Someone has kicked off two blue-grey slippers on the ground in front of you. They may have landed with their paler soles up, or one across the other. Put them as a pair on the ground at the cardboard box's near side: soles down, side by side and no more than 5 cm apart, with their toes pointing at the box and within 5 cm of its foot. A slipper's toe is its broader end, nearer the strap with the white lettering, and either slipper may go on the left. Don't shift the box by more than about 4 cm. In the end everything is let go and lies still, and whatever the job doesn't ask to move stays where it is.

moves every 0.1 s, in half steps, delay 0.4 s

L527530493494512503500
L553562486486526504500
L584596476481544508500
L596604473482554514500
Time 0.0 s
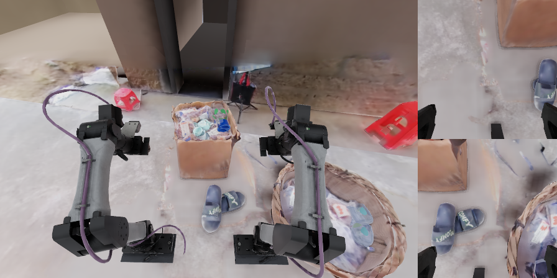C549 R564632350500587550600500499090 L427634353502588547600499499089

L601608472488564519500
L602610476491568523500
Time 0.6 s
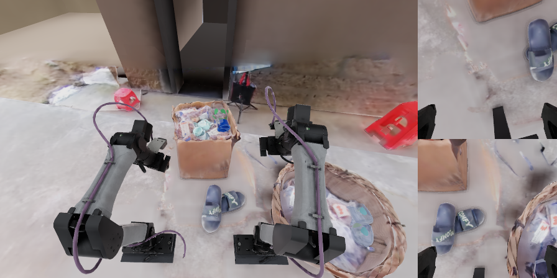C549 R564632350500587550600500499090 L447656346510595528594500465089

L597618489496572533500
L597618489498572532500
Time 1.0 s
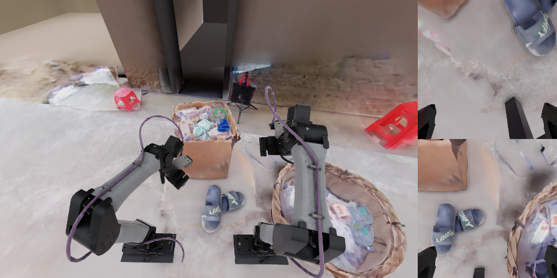C549 R564632350500587550600500499090 L465675341507598516571506430089

L603630488505568528500
L608628492507566525500
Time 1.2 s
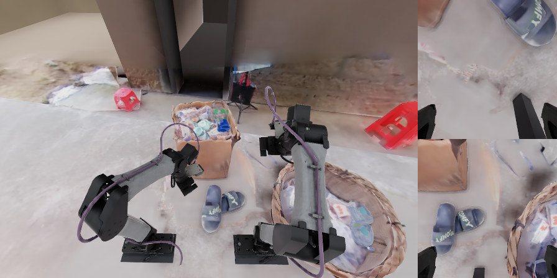C549 R564632350500587550600500499090 L474685339502599512555509417089

L611618501512560519500
L611616505514554515500
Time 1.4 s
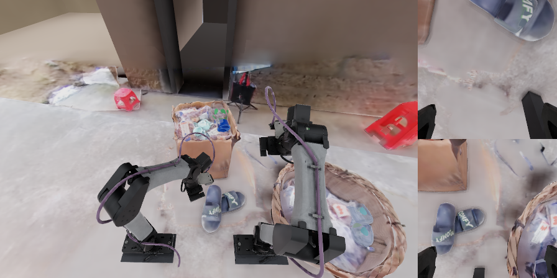C549 R564632350500587550600500499090 L483696336496599510536510407089

L591606506510540513500
L573600504506530513500
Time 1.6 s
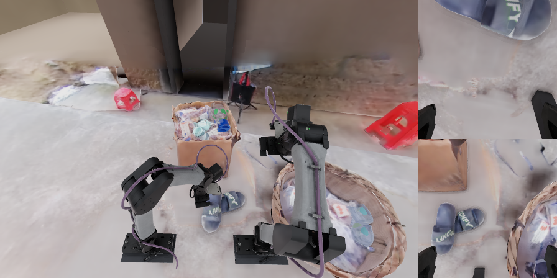C549 R564632350500587550600500499090 L489706334490599508521510403089

L545586507503518512500
L523574507501510512500
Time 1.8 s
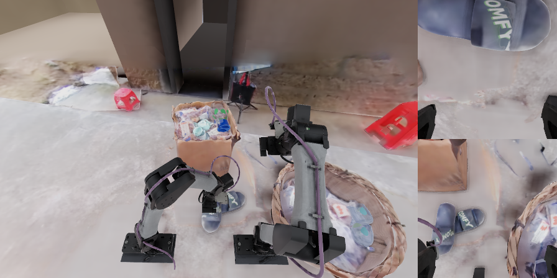C549 R564632350500587550600500499090 L500719332486598512500512401089

L505546506501504512500
L496522504501504510500
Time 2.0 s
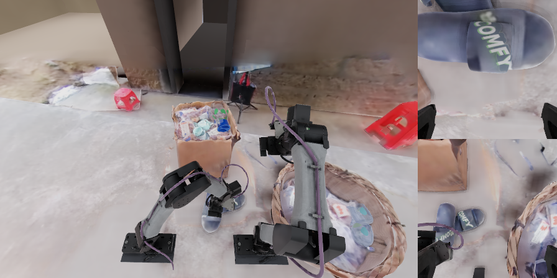C549 R564632350500587550600500499090 L506727331485598514490513401089

L494504501501502508500
L492500499501502506500
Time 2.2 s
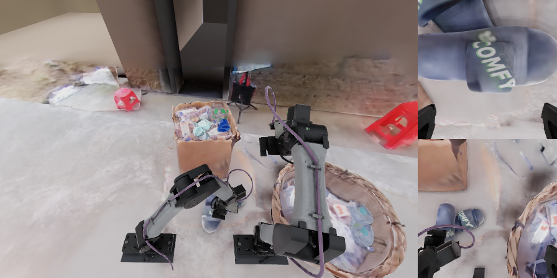C549 R564632350500587550600500499090 L512736332483597516484513402089

L492500499501502506500
L492502499501502506500
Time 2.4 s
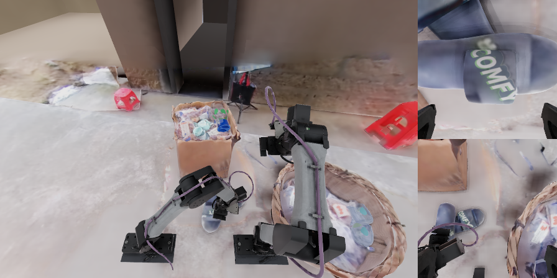C549 R564632350500587550600500499090 L513740332482597516483513402089

L492502499501502506500
L492502497499502506500
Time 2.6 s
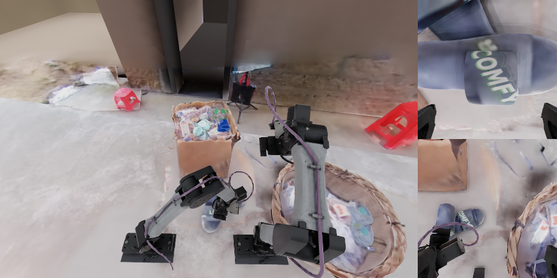C549 R564632350500587550600500499090 L513740332482597516483513402089

L491502495499502506500
L491504495
L494502497
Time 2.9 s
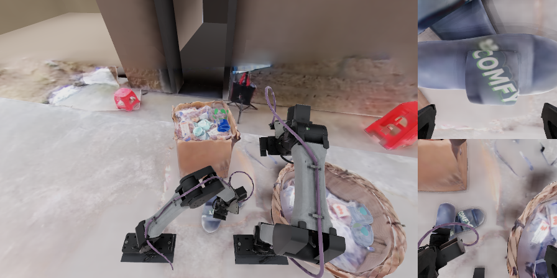C549 R564632350500587550600500499090 L513740333482597516483513402089

hold
hold
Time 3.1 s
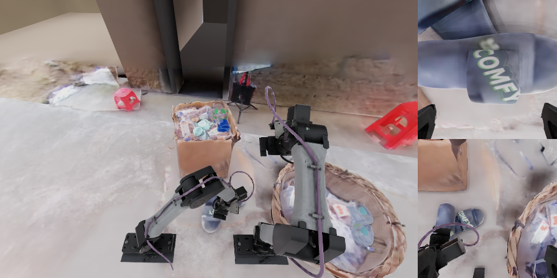C549 R564632350500587550600500499090 L513740333481597517483513402089

hold
hold
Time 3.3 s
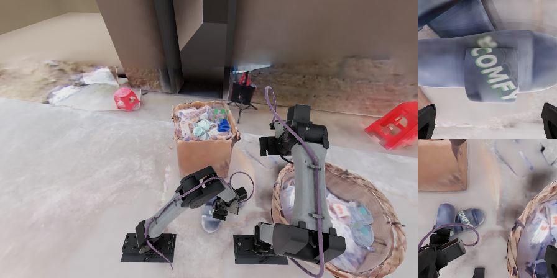C549 R564632350500587550600500499090 L513740332480597517482513403089

L493520507498498502500
L481540510494496505500
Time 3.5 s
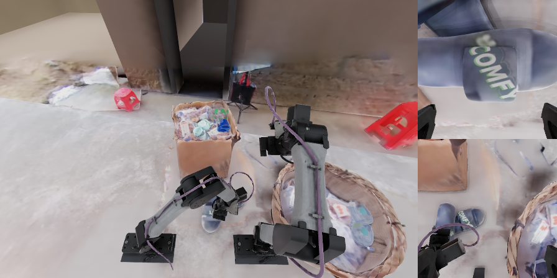C549 R564632350500587550600500499090 L512740332479596516482512402089

L473556513493494507500
L471560513493492507500
L480552514494492503500
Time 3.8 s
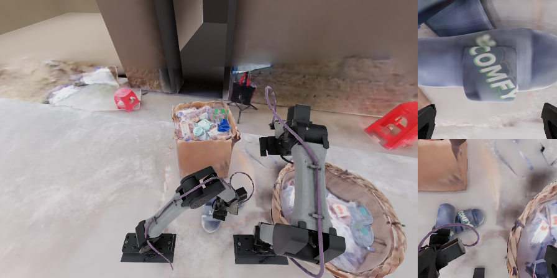C549 R564632350500587550600500499090 L512741332479596516482512403089

L489546513496492500500
L495538511496494500500
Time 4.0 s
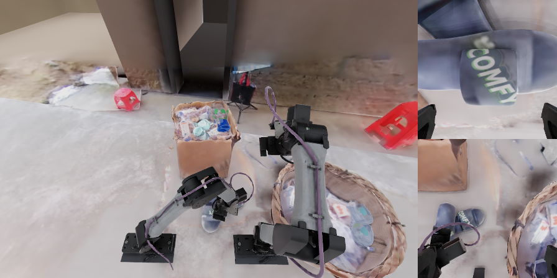C549 R564632350500587550600500499090 L511744332477596515481511402089

L497536508496494500500
L495528507496496498500
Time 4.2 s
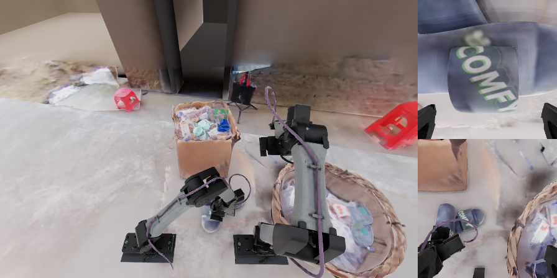C549 R564632350500587550600500499090 L508749333473595513483508402089

L493522505496496498500
L494514503
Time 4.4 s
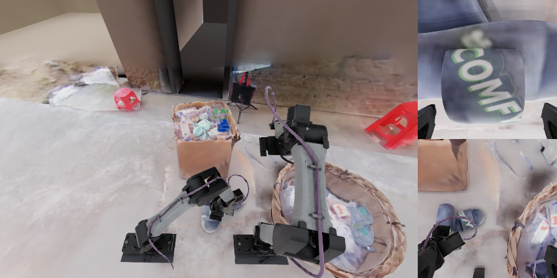C549 R564632350500587550600500499090 L507753333471595511484507402089

L498510502
L500506502
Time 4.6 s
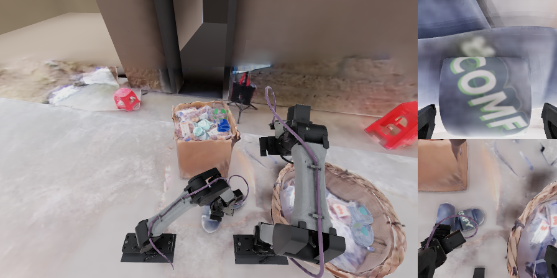C549 R564632350500587550600500499090 L507755334471595511484506401089

L500504502
L500504502
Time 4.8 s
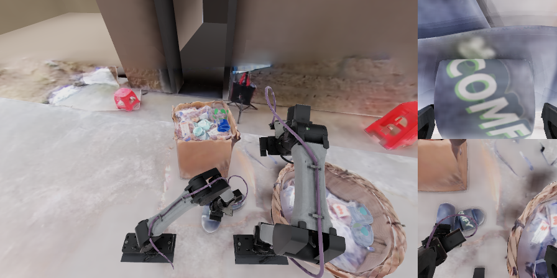C549 R564632350500587550600500499090 L506757334470595510484506401089

hold
hold
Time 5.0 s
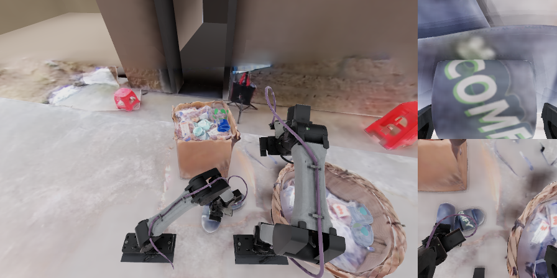C549 R564632350500587550600500499090 L506757334470595510485506401089

hold
L500502496
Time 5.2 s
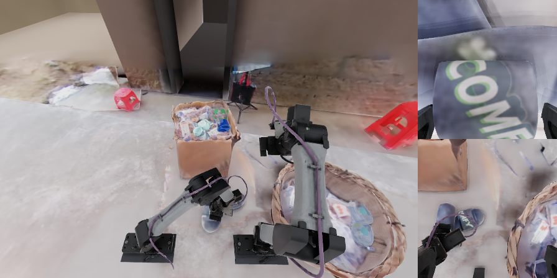C549 R564632350500587550600500499090 L506757334470595510485506401089

hold
hold
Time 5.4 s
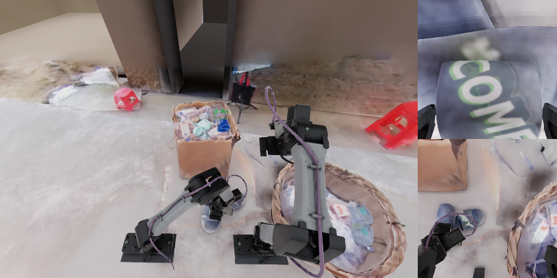C549 R564632350500587550600500499090 L506757335471595510486506401089

hold
L498500498500500502460
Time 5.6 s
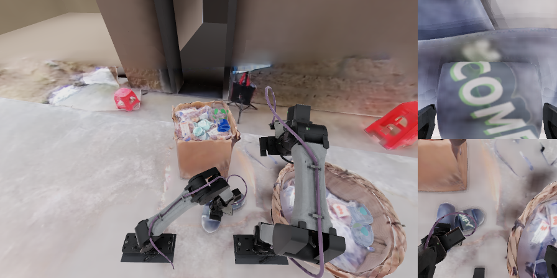C549 R564632350500587550600500499090 L506758335471595510486506401089

L498500498500500502460
L498500498500500502460
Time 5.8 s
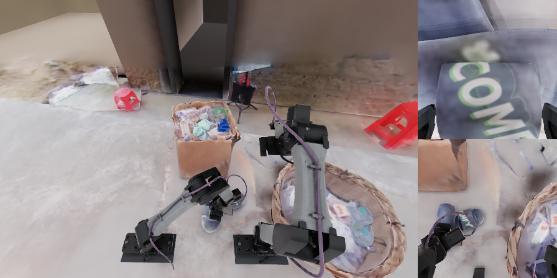C549 R564632350500587550600500499090 L506758335471595509486505401089

L498500498500500502460
L498500498500500502460
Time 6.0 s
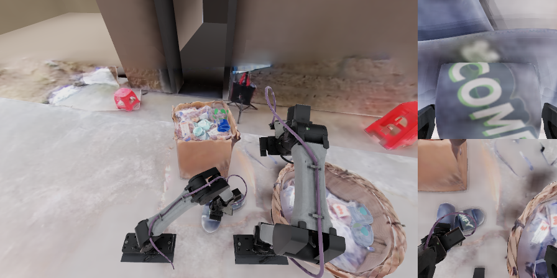C549 R564632350500587550600500499090 L506758335471595509486505401080

L498500498500498502460
hold
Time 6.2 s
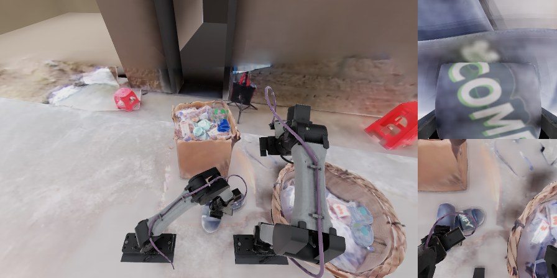C549 R564632350500587550600500499090 L506758335471595509486505401068

hold
hold
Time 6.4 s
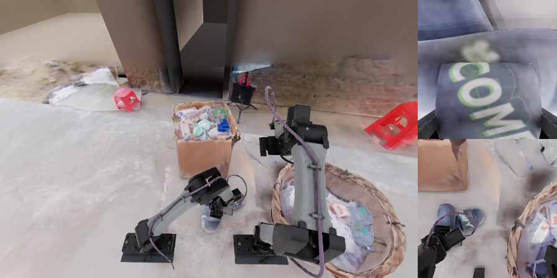C549 R564632350500587550600500499090 L506758335471595509486505401067

hold
L498472500502500498490
L498444500504500496490
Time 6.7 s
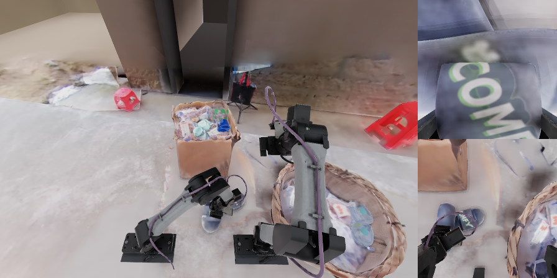C549 R564632350500587550600500499090 L506758335471595509486505401067

L495426494505490489490
L497410492508478485490
L510418503513462476490
L517432510517450472490
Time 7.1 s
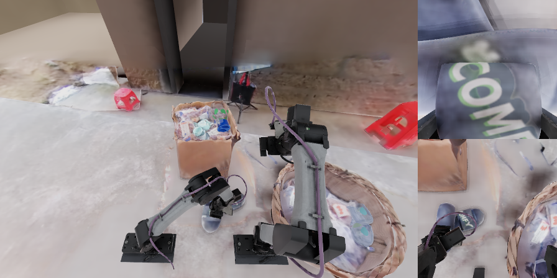C549 R564632350500587550600500499090 L506758335471595509486505401067

L514450515517438472490
L506462515515428472490
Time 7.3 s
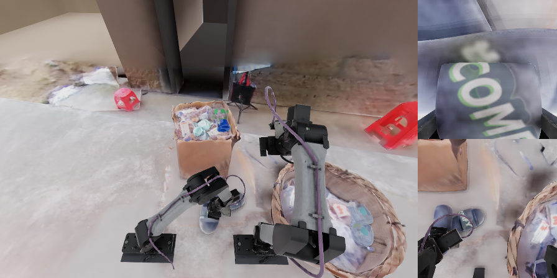C549 R564632350500587550600500499090 L502754332470595507488504401067

L506466517515422472490
L508464519517420470490
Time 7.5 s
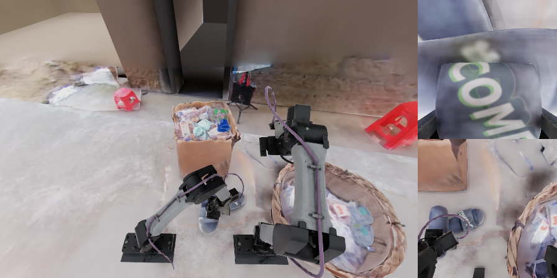C549 R564632350500587550600500499090 L501749331472596507497506400067

L513466523517418470490
L513466525517416470490
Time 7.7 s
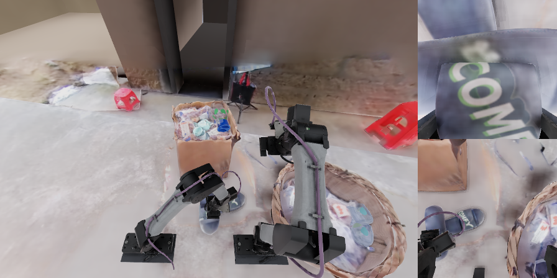C549 R564632350500587550600500499090 L499748330474597505512508401067

L513470529517416470490
L511472529515416472490
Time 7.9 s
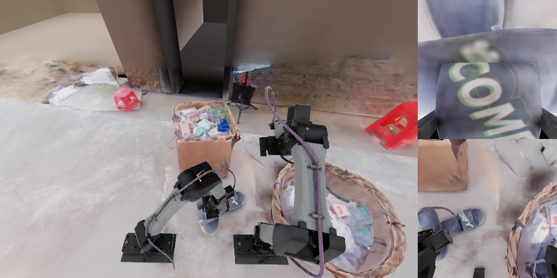C549 R564632350500587550600500499090 L497747330476597502530509405067

L512472531513416472490
L512472533513416474490
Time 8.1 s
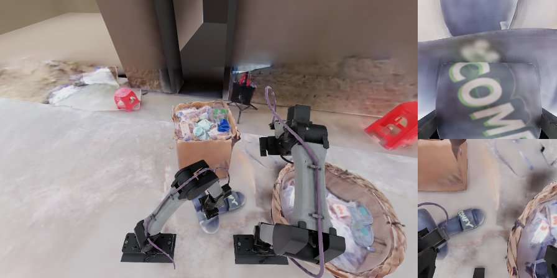C549 R564632350500587550600500499090 L495747330479598500549510413067

L510474533513416474490
L508474535511416477490
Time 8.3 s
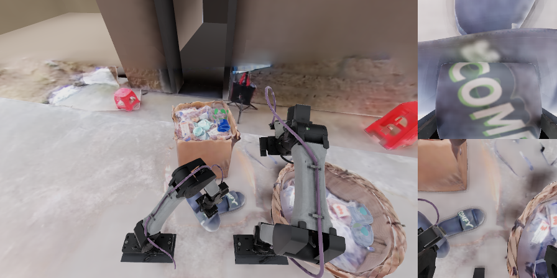C549 R564632350500587550600500499090 L493746330483599498566510425067

L506476536511416477490
L507476540509416477490
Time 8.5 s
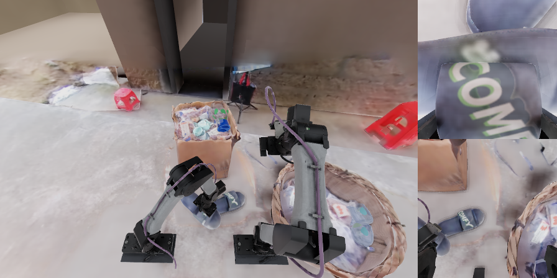C549 R564632350500587550600500499090 L491746330487599496580508441067

L505476540510416479490
L507476541510416479490
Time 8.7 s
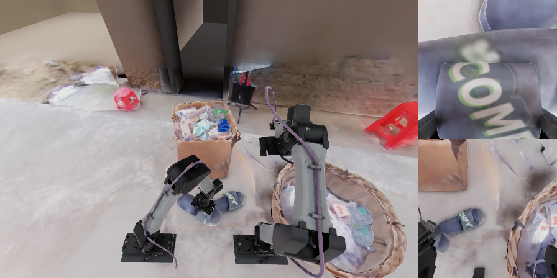C549 R564632350500587550600500499090 L489746331490599494591507459067

L505478544508416479490
L503478546508416481490
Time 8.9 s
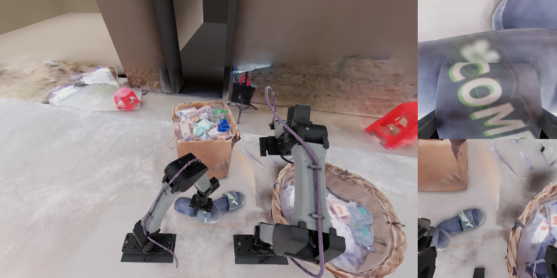C549 R564632350500587550600500499090 L487747331494600493598505479067

L502480548508418481490
L500480548506418481490
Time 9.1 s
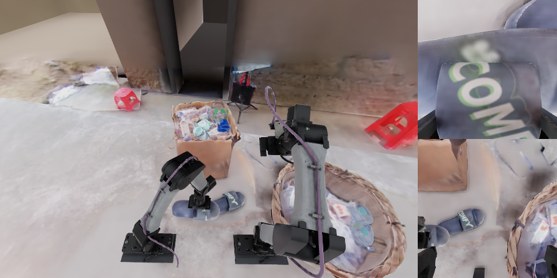C549 R564632350500587550600500499090 L486747332497600491600503499067

L495482547504418481490
L494484549504418481490
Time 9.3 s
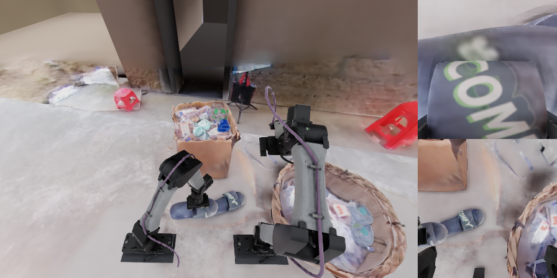C549 R564632350500587550600500499090 L484747334501600491598501520068

L492488549502418484490
L492490549502418484490
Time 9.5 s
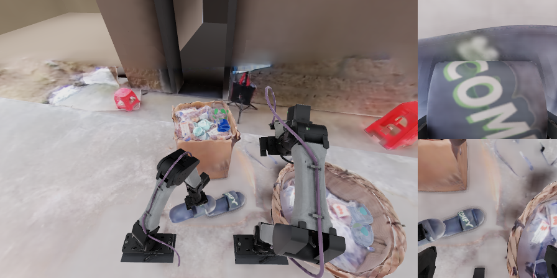C549 R564632350500587550600500499090 L482748335503600491594500535068

L490496550500420484490
L485502548498422484490
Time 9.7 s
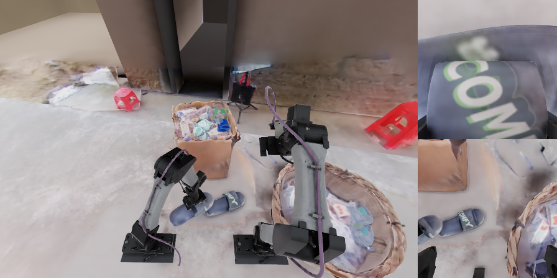C549 R564632350500587550600500499090 L481748337507599491584499554068

L481508544496426484490
L481512544496430486490
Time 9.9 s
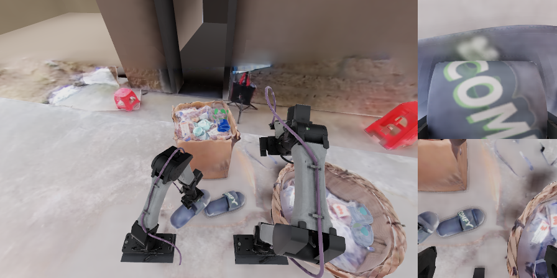C549 R564632350500587550600500499090 L478748340512599493567497574067

L482514552498438486490
L485518562500444486490
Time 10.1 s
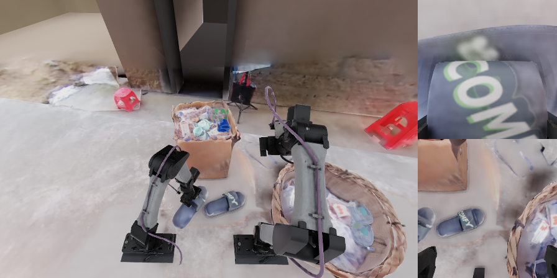C549 R564632350500587550600500499090 L477748343515599495551496586067

L486526568503456488490
L484534568503466490490
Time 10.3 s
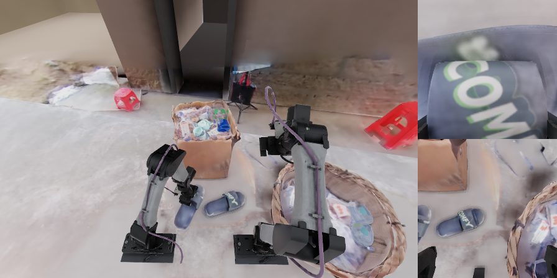C549 R564632350500587550600500499090 L474750345518598495534498594067

L490536555505480493490
L495536545503488494490
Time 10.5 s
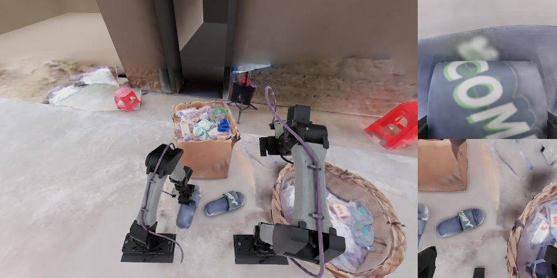C549 R564632350500587550600500499090 L471752347520598496518501598067

L501526530503494494490
L505518526504496496490
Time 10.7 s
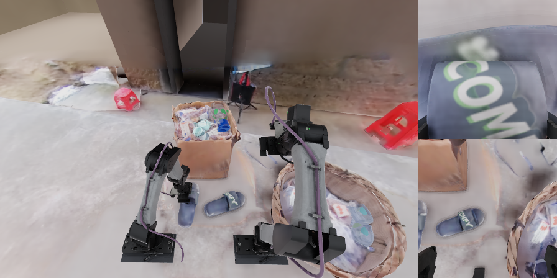C549 R564632350500587550600500499090 L469755352522598497507501600067

L506504519506496495490
L506496517506498495490
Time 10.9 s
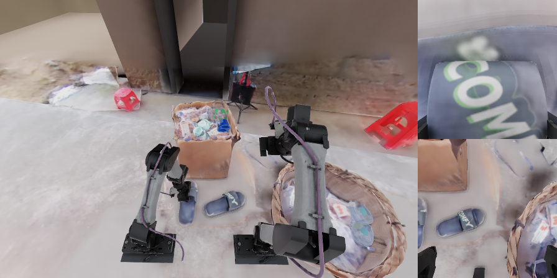C549 R564632350500587550600500499090 L467760355522598498501502600067

L506492517506498495490
L506492517506500495490
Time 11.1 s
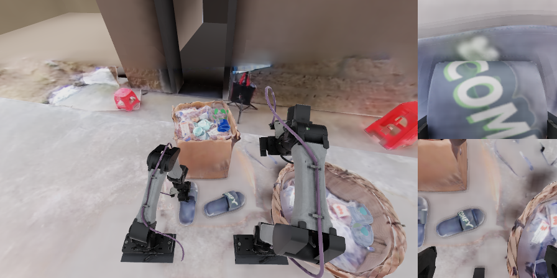C549 R564632350500587550600500499090 L467763356522598498500502600067

L506492517506498495490
L506492515506498495490
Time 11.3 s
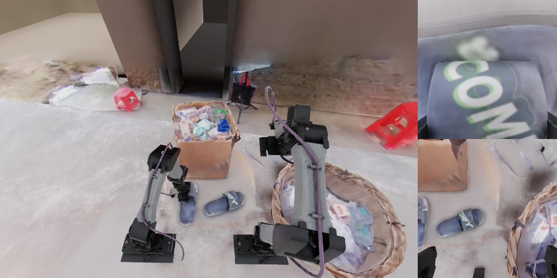C549 R564632350500587550600500499090 L467764356522598497499503600067

L506492513506500495490
L505492511506500495490
L503492510
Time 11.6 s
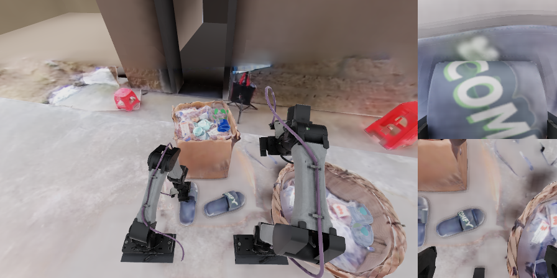C549 R564632350500587550600500499090 L467764357522598498499503600067

L503494506
L500494504
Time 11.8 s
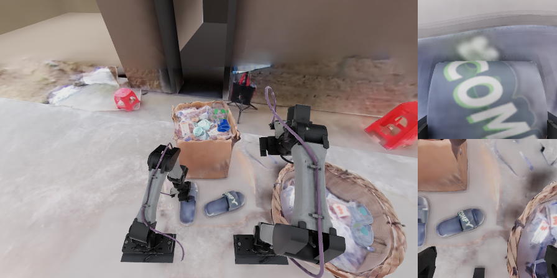C549 R564632350500587550600500499090 L467764357523597498499502600067

L500494502
L500494502
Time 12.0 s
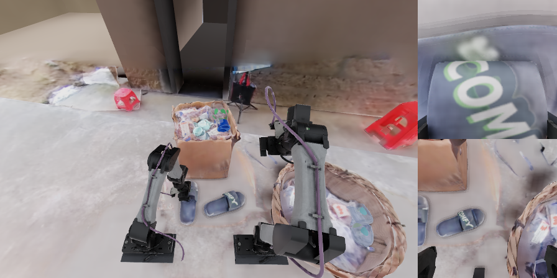C549 R564632350500587550600500499090 L467764358524597499498501600067

L500494502
L500494504
